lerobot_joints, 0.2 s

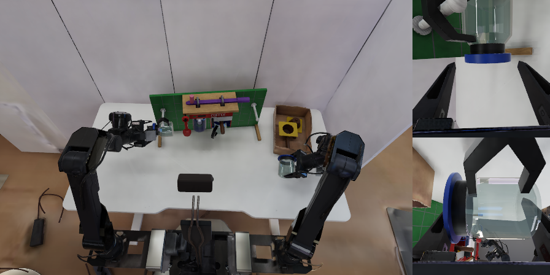R joints -24 124 -66 37 38 74, 319 -360 70, 17 58 -80, -98 18 -7, 80. L joints -4 116 -53 -22 -24 82, 449 233 130, 66 -44 -61, -70 -7 -71, 78. Camera -170 -31 992, 57 2 -82, 3 -100 0
{"right_j1.pos": -23.7, "right_j2.pos": 124.0, "right_j3.pos": -65.7, "right_j4.pos": 36.8, "right_j5.pos": 37.6, "right_j6.pos": 73.8, "right_grip.pos": 83, "left_j1.pos": -3.6, "left_j2.pos": 116.3, "left_j3.pos": -53.1, "left_j4.pos": -22.4, "left_j5.pos": -24.3, "left_j6.pos": 82.2, "left_grip.pos": 80}

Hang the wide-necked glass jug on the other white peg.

{"right_j1.pos": -22.2, "right_j2.pos": 120.9, "right_j3.pos": -62.8, "right_j4.pos": 33.3, "right_j5.pos": 35.7, "right_j6.pos": 68.0, "right_grip.pos": 41, "left_j1.pos": -3.6, "left_j2.pos": 116.3, "left_j3.pos": -53.1, "left_j4.pos": -22.4, "left_j5.pos": -24.3, "left_j6.pos": 82.2, "left_grip.pos": 81}
